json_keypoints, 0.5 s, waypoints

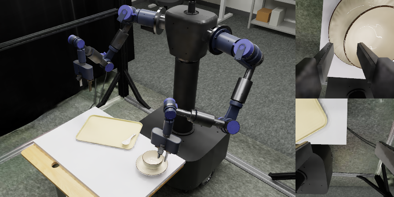R 423 -474 199, 2 1 -100, 0 -100 -1, 90. L 513 267 101, 3 -11 -99, 20 -97 11, 33. Camera 1499 1040 1343, -62 -55 -56, -67 75 0
{"right": {"points": [421.2, -476.0, 319.2, 423.0, -419.6, 199.9, 423.3, -529.2, 198.4]}, "left": {"points": [509.5, 280.1, 220.0, 518.3, 241.6, 103.6, 507.6, 293.2, 97.8]}}

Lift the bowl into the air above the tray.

{"right": {"points": [422.7, -477.0, 321.1, 424.6, -420.6, 201.9, 425.0, -530.1, 200.3]}, "left": {"points": [509.7, 276.1, 189.8, 518.6, 238.5, 73.2, 508.2, 289.4, 67.7]}}
